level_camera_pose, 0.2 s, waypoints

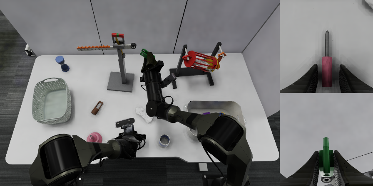R 34 595 473, -11 -11 99, -47 88 4, 17. L -54 840 216, -6 91 41, 99 0 14, 28. Camera 857, 0 89 46, 100 0 0
R508649368489489599453588504017 L486710304494591541599500514028

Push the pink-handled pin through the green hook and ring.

R508649368489489599453588504000 L486710304494591541599500513000
